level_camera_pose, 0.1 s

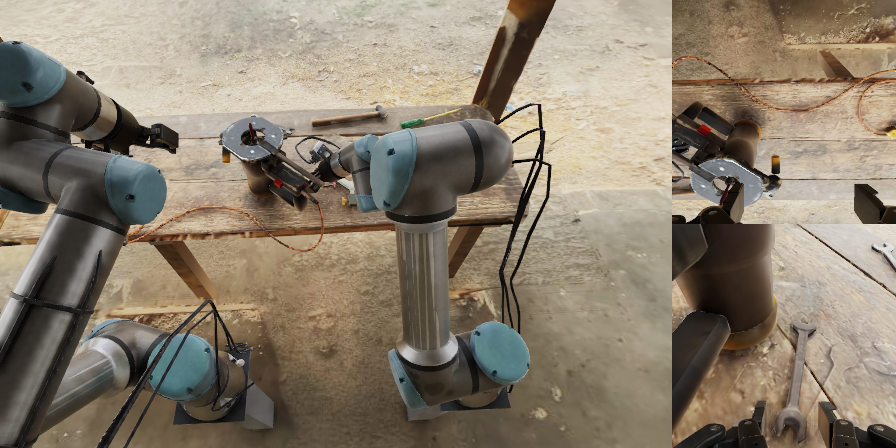R -89 925 762, -58 77 28, 43 0 90, 46. L -367 535 523, 0 88 47, -100 2 -3, 88. Camera 947, 0 84 54, 100 0 0
R478731440442577528543500590046 L408634381500588547400502497088

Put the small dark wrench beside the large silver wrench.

R477732440442577528543500590047
